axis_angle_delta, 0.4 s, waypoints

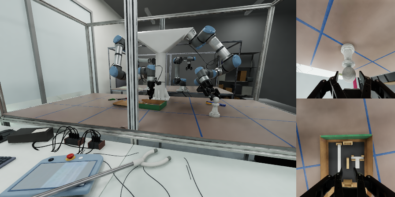R 455 -17 94, -1 -1 -100, 98 -19 -1, 40. L 610 541 136, 55 38 -74, -58 82 0, 75. Camera 1688 256 341, -95 -23 -20, -24 97 0

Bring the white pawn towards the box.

right rotation: -0.21 -0.97 -0.13 0.1; gripper: 4.0
left position: 0.4 0.3 -0.4; gripper: 7.5
